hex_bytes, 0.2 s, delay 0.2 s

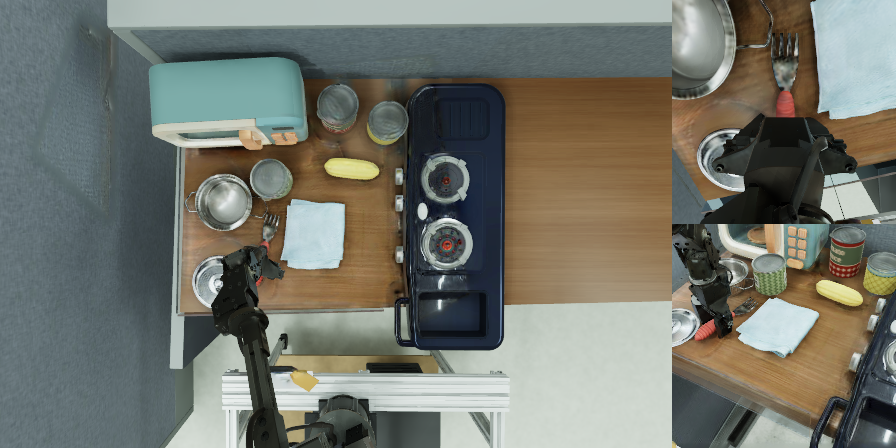R -147 735 -82, -2 100 1, 96 2 -27, 40. Camera 748, -2 100 -2, 100 2 0

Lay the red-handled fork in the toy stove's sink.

7FE80180D801808802C96
